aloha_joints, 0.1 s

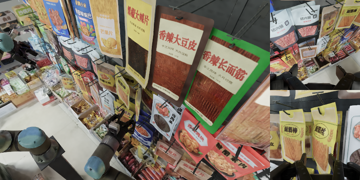R joints 105 -98 149 -223 -86 -180, 407 -43 1139, 94 32 -15, 32 -95 0, 54. L joints 135 -116 97 -84 -125 -111, 252 529 1283, 53 -29 -80, -47 -88 1, 88. Camera 93 -370 1816, 50 45 -73, 67 -74 1
[2.353, -2.017, 1.687, -1.467, -2.185, -1.931, 1.00, 1.838, -1.715, 2.606, -3.890, -1.504, -3.140, 0.62]

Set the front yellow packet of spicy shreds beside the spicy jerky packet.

[2.353, -2.017, 1.687, -1.467, -2.185, -1.931, 1.00, 1.570, -1.810, 2.682, -3.853, -1.128, -3.203, 0.62]
